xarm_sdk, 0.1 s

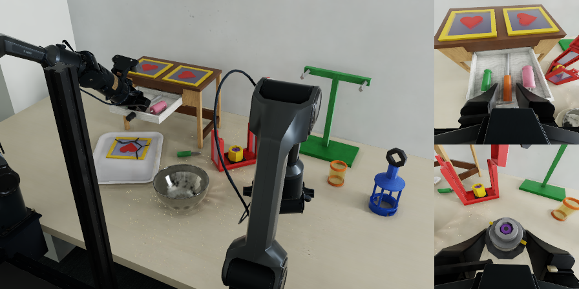R 359 -216 40, 76 33 -56, 40 -92 0, 72. L 387 203 167, 69 -6 -72, -10 -99 -2, 35. Camera -442 -448 706, 75 37 -54, 44 -90 0
right.set_servo_cartesian([359.5, -215.8, 40.2, -179.7, -55.9, 23.1])
right.set_gripper_position(614)
left.set_servo_cartesian([387.0, 203.2, 166.7, -178.7, -43.9, -6.8])
left.set_gripper_position(295)

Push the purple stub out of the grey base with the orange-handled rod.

right.set_servo_cartesian([360.3, -213.4, 45.7, -179.3, -56.7, 23.3])
right.set_gripper_position(268)
left.set_servo_cartesian([394.6, 200.9, 163.9, -179.5, -45.0, -6.4])
left.set_gripper_position(307)
